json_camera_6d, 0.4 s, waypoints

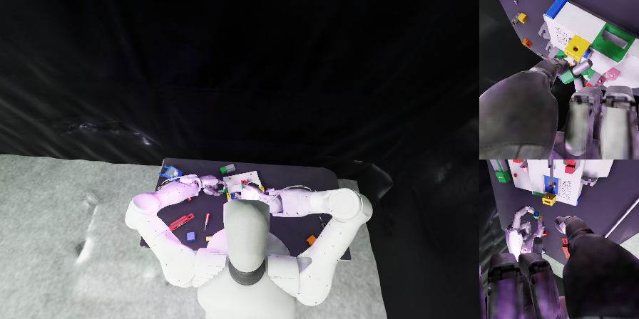R 25 185 1158, -20 7 98, 83 55 13, 32, tips -40 -74 200, -36 -113 198, -18 -75 99, 1 -78 91, 19 -87 80. L -97 187 1308, 60 64 48, 40 -76 52, 17, tips -40 83 194, -40 110 196, -17 75 101, 3 76 93, 21 82 84. Camera 1324, 2 -53 -85
{"right": {"position": [0.025, 0.185, 1.158], "rotation": [0.528, -0.833, 0.164, 0.826, 0.549, 0.127], "gripper": 0.032, "thumb": [-0.040, -0.074, 0.200], "index": [-0.036, -0.113, 0.198], "middle": [-0.018, -0.075, 0.099], "ring": [0.001, -0.078, 0.091], "little": [0.019, -0.087, 0.080]}, "left": {"position": [-0.097, 0.187, 1.308], "rotation": [-0.695, 0.118, 0.709, 0.399, -0.757, 0.517], "gripper": 0.017, "thumb": [-0.040, 0.083, 0.194], "index": [-0.040, 0.110, 0.196], "middle": [-0.017, 0.075, 0.101], "ring": [0.003, 0.076, 0.093], "little": [0.021, 0.082, 0.084]}}

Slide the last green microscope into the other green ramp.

{"right": {"position": [0.025, 0.185, 1.158], "rotation": [0.527, -0.834, 0.164, 0.827, 0.548, 0.127], "gripper": 0.035, "thumb": [-0.040, -0.074, 0.200], "index": [-0.036, -0.112, 0.198], "middle": [-0.018, -0.075, 0.099], "ring": [0.001, -0.078, 0.091], "little": [0.019, -0.087, 0.080]}, "left": {"position": [-0.036, 0.191, 1.252], "rotation": [-0.485, 0.503, 0.715, 0.205, -0.730, 0.652], "gripper": 0.011, "thumb": [-0.041, 0.083, 0.195], "index": [-0.040, 0.110, 0.196], "middle": [-0.017, 0.075, 0.101], "ring": [0.003, 0.076, 0.093], "little": [0.021, 0.082, 0.084]}}
